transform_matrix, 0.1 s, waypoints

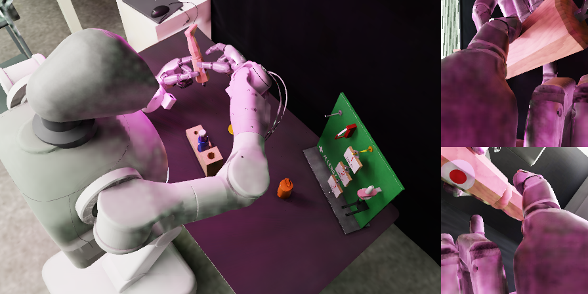R 486 150 287, -48 75 -45, -88 -45 19, 55, tips -55 -64 201, -51 -130 201, -26 -78 97, -6 -81 91, 13 -87 80. L 472 163 242, 48 -83 29, 88 45 -18, 37, tips -52 75 194, -53 125 195, -28 80 95, -8 83 91, 11 89 81. Camera -20 -527 1156, 33 39 -86, 77 -64 0
right matrix: 0.061 -0.876 -0.479 0.486 -0.483 -0.446 0.754 0.150 -0.874 0.186 -0.450 0.287; gripper: 0.055; thumb: -0.055 -0.064 0.201; index: -0.051 -0.130 0.201; middle: -0.026 -0.078 0.097; ring: -0.006 -0.081 0.091; little: 0.013 -0.087 0.080
left matrix: -0.016 0.877 0.481 0.472 -0.338 0.448 -0.828 0.163 -0.941 -0.175 0.289 0.242; gripper: 0.037; thumb: -0.052 0.075 0.194; index: -0.053 0.125 0.195; middle: -0.028 0.080 0.095; ring: -0.008 0.083 0.091; little: 0.011 0.089 0.081

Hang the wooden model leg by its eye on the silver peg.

right matrix: 0.061 -0.877 -0.476 0.483 -0.486 -0.443 0.753 0.155 -0.872 0.186 -0.454 0.282; gripper: 0.057
left matrix: -0.016 0.877 0.481 0.472 -0.341 0.448 -0.827 0.164 -0.940 -0.177 0.292 0.241; gripper: 0.000; index: -0.053 0.124 0.195
